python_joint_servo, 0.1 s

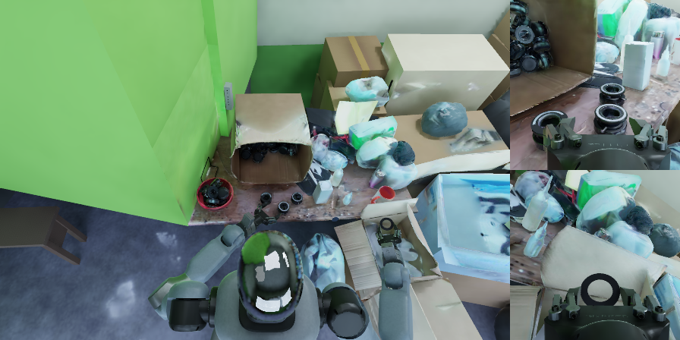R joints -99 58 65 109 9 -16 -11, 408 -570 140, 87 -26 -41, -2 -86 51, 56. L joints 47 -64 13 -95 -25 18 5, 527 -67 64, 65 -66 -38, -71 -71 0, 79. Camera -135 27 1369, 56 1 -83, 1 -100 0
right.servo_j([-1.731, 1.020, 1.126, 1.908, 0.156, -0.281, -0.185])
right.gripper.move(0.056)
left.servo_j([0.828, -1.120, 0.223, -1.664, -0.439, 0.320, 0.080])
left.gripper.move(0.079)

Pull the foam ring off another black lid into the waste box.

right.servo_j([-1.680, 1.043, 1.129, 1.884, 0.164, -0.367, -0.128])
right.gripper.move(0.052)
left.servo_j([0.834, -1.099, 0.202, -1.668, -0.451, 0.316, 0.085])
left.gripper.move(0.080)
